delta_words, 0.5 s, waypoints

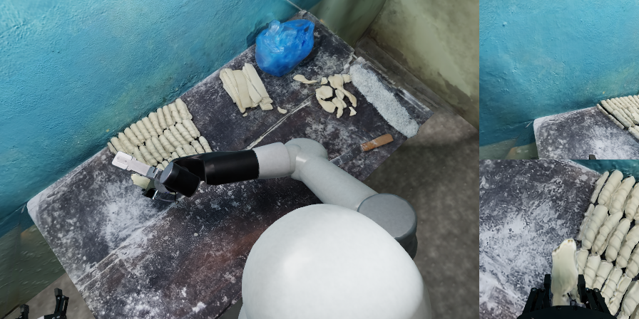R -284 921 277, -55 81 21, 36 0 93, 36. L -453 772 -50, -43 28 86, 89 0 45, 69. Camera 1021, 0 93 37, 100 0 0

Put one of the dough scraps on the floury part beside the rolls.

R left 71 down 55 near 44 ccw 1 tipright 1 close 2 L right 0
